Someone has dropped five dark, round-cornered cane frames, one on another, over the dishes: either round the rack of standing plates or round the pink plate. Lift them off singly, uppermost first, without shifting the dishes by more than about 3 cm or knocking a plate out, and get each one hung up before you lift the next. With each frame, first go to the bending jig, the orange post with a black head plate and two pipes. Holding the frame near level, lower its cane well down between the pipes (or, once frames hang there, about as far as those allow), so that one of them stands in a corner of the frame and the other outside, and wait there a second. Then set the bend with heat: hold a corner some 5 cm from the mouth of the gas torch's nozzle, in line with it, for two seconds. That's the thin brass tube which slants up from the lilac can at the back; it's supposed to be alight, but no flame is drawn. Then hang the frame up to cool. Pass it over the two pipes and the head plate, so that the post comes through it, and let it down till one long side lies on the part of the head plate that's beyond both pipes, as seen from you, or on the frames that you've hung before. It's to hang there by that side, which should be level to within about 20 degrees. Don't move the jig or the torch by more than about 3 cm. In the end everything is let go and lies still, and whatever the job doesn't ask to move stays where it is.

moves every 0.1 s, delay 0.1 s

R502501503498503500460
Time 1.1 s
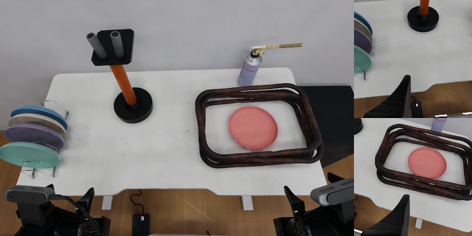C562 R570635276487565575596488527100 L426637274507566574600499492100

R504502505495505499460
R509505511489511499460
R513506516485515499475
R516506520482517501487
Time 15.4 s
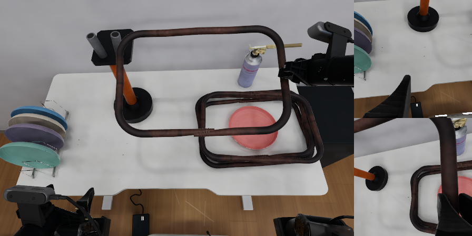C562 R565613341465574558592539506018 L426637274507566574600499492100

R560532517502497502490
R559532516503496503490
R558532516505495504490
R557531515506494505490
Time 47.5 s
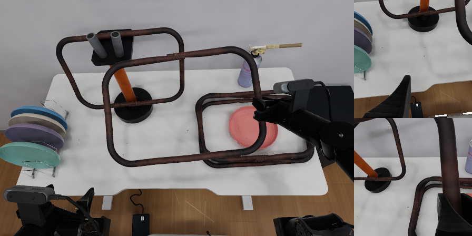C562 R547628331460552576592527530018 L426637274506566574600499492100

R450482525517506502490
R446481530519505504490
R442475533522503506490
R440472536523502508490
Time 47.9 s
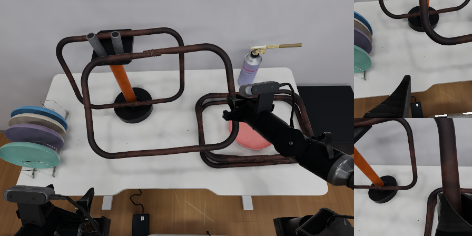C562 R529630336462544581592524530018 L426637274506566574600499492100

R440471538523501510490
R446472543522501510490
R452472547520500510490
R461472552518500509490
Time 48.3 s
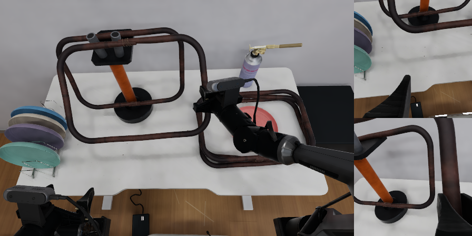C562 R511632347460532586591523534018 L426637274506566574600499492100

R467472555517500509490
R477476557515502509490
R484483557514503508490
R488492545515501506490
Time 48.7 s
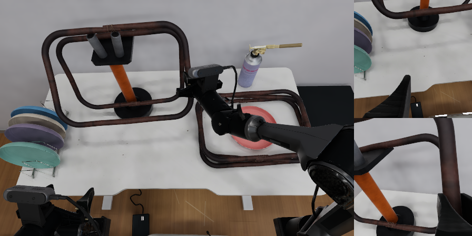C562 R500634362458524587590525536018 L426637274506566574600499492100

R489497534517500505490
R490502523518499505490
R489505517519498505490
R489504514519497506490
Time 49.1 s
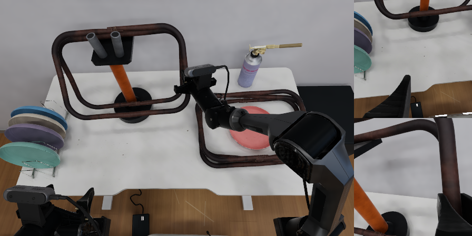C562 R498646372459521589590522537018 L426637274506566574600499492100

R488502514520497506490
R489497515519498505490
R491495515518499504490
R494495514516499503490
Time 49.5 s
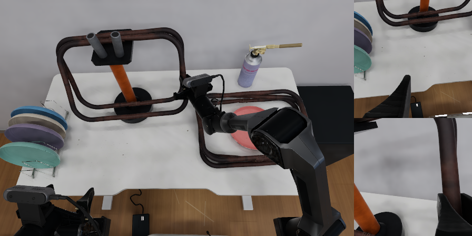C562 R496656376458512590590519540018 L426637274506566574600499492100

R496497513514499502490
R496498511513499501490
R496499509512499501490
R497498507510499501490
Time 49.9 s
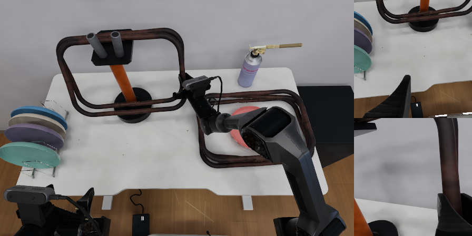C562 R496659379458502591590517541018 L426637274506566574600499492100

R498498505508498500490
R498497503506498500490
R498496502505498500490
R498495501505499500490
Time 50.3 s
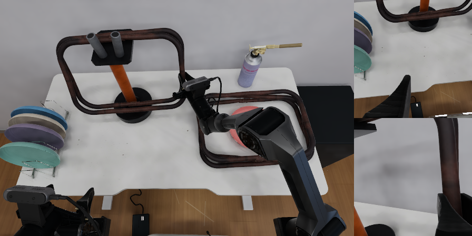C562 R496659381458498591589516542018 L426637274506566574600499492100

R498495500505499499490
R498495500504499499490
R498495500504499499490
R498495500504499499490
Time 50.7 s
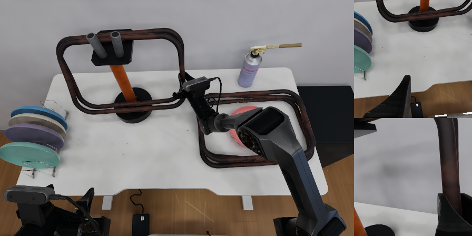C562 R496660381458497591589516542018 L426637274506566574600499492100

R498495500504499499490
R498495499503499500490
R497496499
R497496498
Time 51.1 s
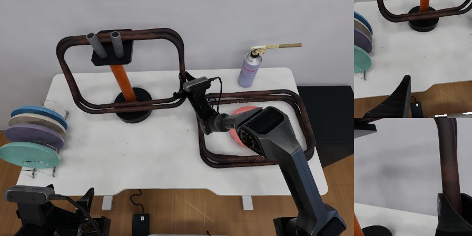C562 R496660382458496591589514542018 L426637274506566574600499492100

R497496498
R497497499
R498497499
R499497500
R500497500
R500497500
R500498500
R500498500
R500498500
R500498500
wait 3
R500499500500500500525
R500498500500500500525
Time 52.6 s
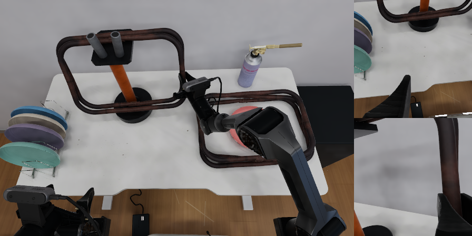C562 R496659381457495590589514543020 L426637274506566574600499492100

R500499500500500500520
hold
R499503500
R500503500
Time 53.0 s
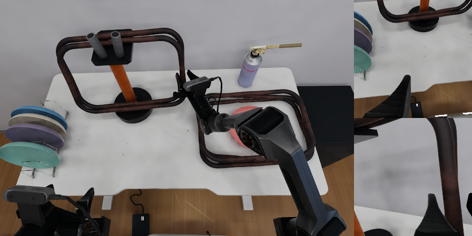C562 R496658381457493590589515543041 L426637274506566574600499492100

R500503500
R500503500
R500504499
R503503494497499498500
R505503488496499497500
R514502476493499495500
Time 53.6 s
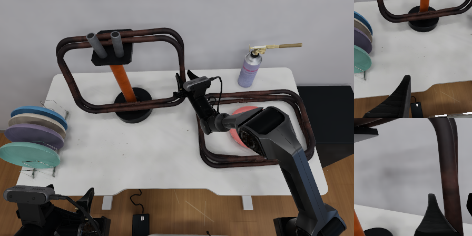C562 R496658381457495590589514543041 L426637274506566574600499492100

R520501466491499493500
R533502464487501489500
R542503467485503485500
R554509475482506482500
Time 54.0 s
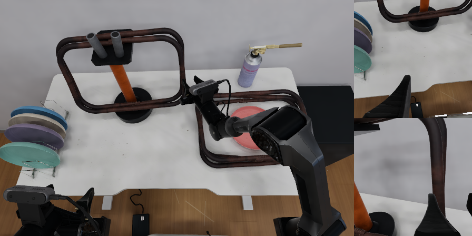C562 R503656371457507590590511543041 L426637274506566574600499492100

R564515482480509480500
R574520486477511480500
R579522485476512481500
R582522483474511483500
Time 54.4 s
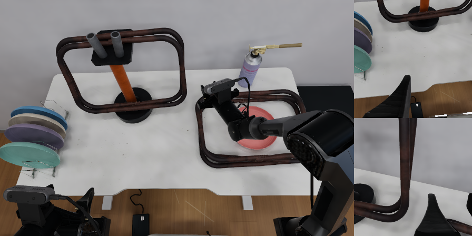C562 R522657365468534588594499535041 L426637274506566574600499492100

R584523481473511485500
R585523479472511488500
R585524477471511491500
R585523475471512495500
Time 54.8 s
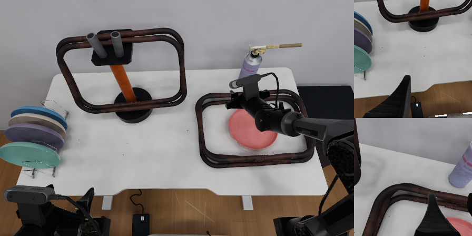C562 R549661360485561578596491525041 L426637274506566574600499492100

R584522475471511498500
R582518478473511503500
R580516480474510506500
R578515480476509512500
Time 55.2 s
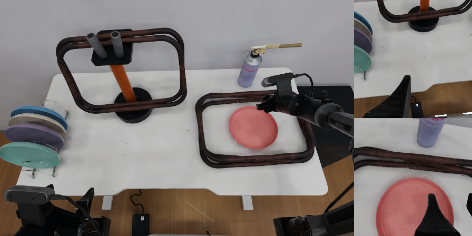C562 R577667354496582557599494515041 L426637274506566574600499492100

R577517479477509515500
R576520478480506519500
R575519478483505522500
R571518479488503524500
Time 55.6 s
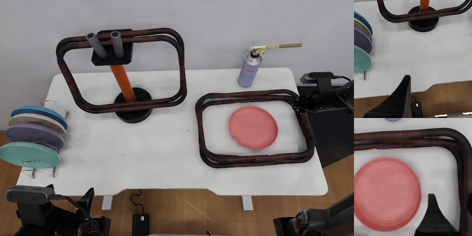C562 R604670348488592538599511505041 L426637274506566574600499492100

R568516480492501524500
R550513483496500520500
R535510486499499516500
R515507492500499511500
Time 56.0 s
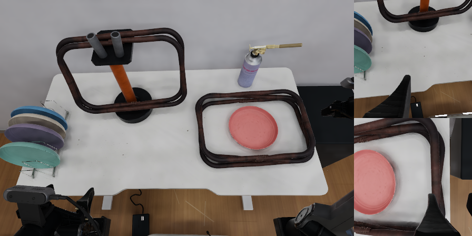C562 R627675343471590531595531500041 L426637274506566574600499492100

R503505497500499507500
R498504499499500505500
R497504500499501504500
R497504499499501504500
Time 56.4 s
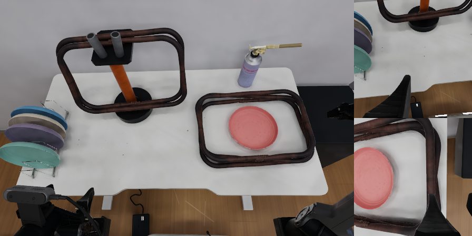C562 R630675342466589531594535502041 L426637274506566574600499492100

R497504499499501504500
R497504499499501503500
R499502500
hold
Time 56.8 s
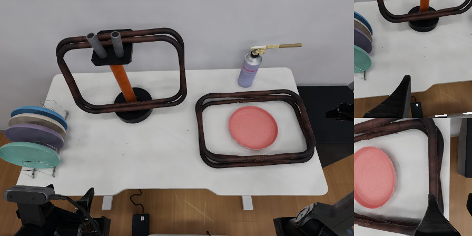C562 R630676342463588530593538502041 L426637274506566574600499492100

hold
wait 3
R498505502
R495511504
R490524510
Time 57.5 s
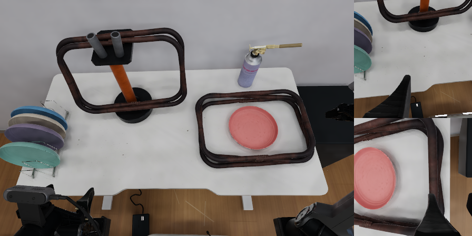C562 R630677342463588530592539501041 L426637274506566574600499492100

R485536515
R481543516
R480545516
R483539513
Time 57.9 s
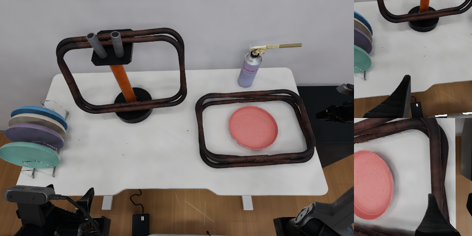C562 R626687346463588530592539500041 L426637274506566574600499492100

R486532511
R489525508
R490521506
R492517504
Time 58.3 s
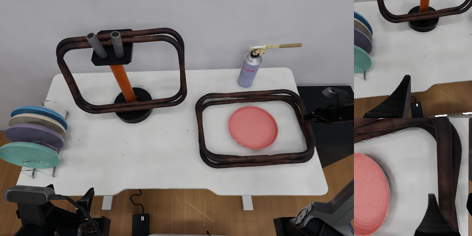C562 R622696350463588531592539500041 L426637274506566574600499492100

R493514503
R495510501500499499460
R496506500500499499460
R497504500500499499473
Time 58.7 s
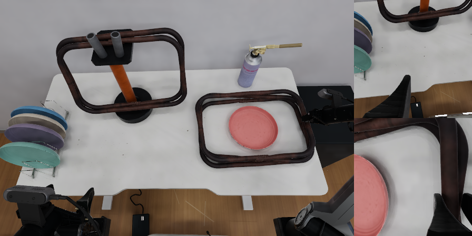C562 R620699351462587531592540500023 L426637274506566574600499492100

R498504499500499499483
R498504499500499499483
R498504499500499499483
R498502499
R497500499
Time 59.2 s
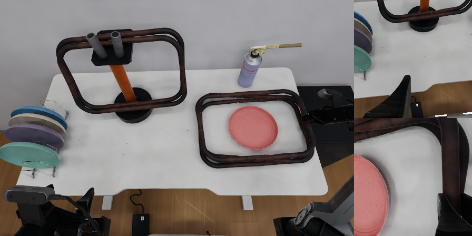C562 R620699351462587531592540501018 L426637274506566574600499492100

R497491499
R497482498
R496465497
R494449495501500500490
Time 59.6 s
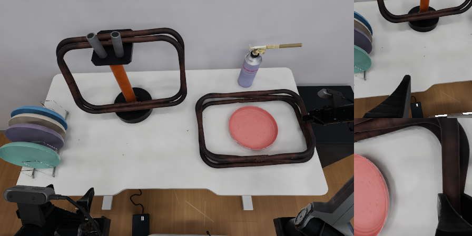C562 R620698350463588531592538501018 L426637274506566574600499492100

R487436489502500502490
R480430483502501504490
R475428477502502505490
R474428473502502504490
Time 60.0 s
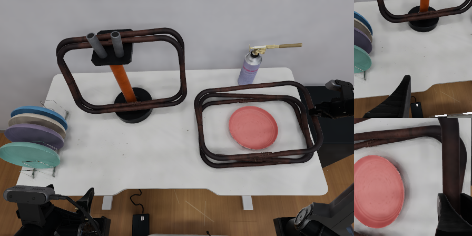C562 R617680348465587534593536503018 L426637274506566574600499492100

R475432473503502504490
R476435474503502504490
R480449478502502504490
R484461482501502504490
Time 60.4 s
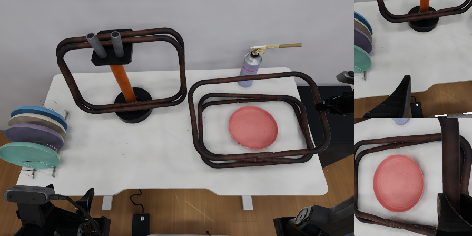C562 R611660342465585539593536504018 L426637274506566574600499492100

R489477488500502504490
R493487491499502504490
R495492494498502504490
R496492495498502503490
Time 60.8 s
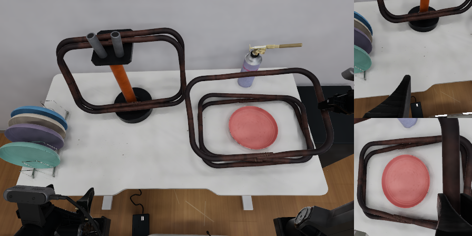C562 R609654339465585540593536504018 L426637274506566574600499492100

R496492495499502503490
R496492496499501503490
R496493497499501503490
R497495498
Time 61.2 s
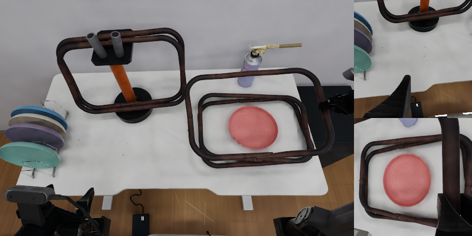C562 R608653338464585539593538503018 L426637274506566574600499492100

R499497500
R501498501
R502499501
R501499501
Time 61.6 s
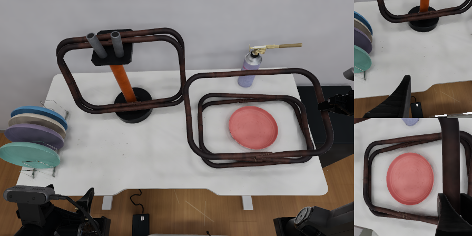C562 R608653338463584539592540502018 L426637274506566574600499492100

R501499501
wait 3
R495493499501500499490
R489486497501501499490
R474473493502503499490
R461465488501504499490
R449459484502503499490
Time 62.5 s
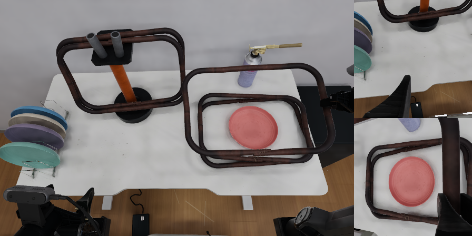C562 R604645337466584543593537501018 L426637274506566574600499492100

R444457483502503500490
R441458484502502501490
R439460485502502503490
R438463488502500504490
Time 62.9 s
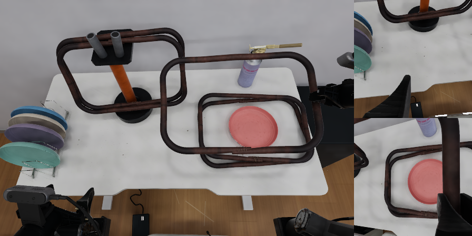C562 R586629332468582548593536502018 L426637274506566574600499492100

R437465490502499506490
R438468497500499507490
R440467505500499507490
R447470520500500505490
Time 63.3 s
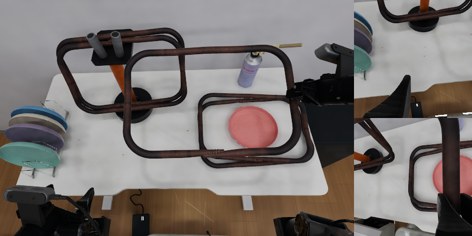C562 R565618328461580546591541505018 L426637274506566574600499492100

R453474532501501504490
R464481546501502502490
R473486555501503501490
R485490560502503501490
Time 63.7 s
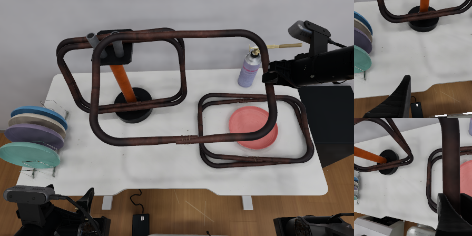C562 R549609337457579543589545507018 L426637274506566574600499492100

R492493560503503501490
R497499551502502500490
R498502543
R499509528500502498490
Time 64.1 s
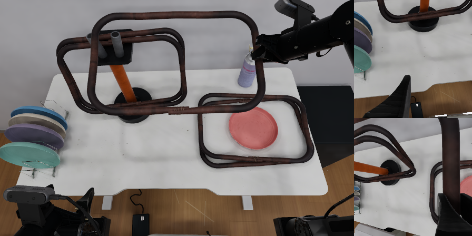C562 R546609353457579543589545505018 L426637274506566574600499492100

R500514517499502497490
R500518509498502497490
R499521505498502497490
R498523502497502498490
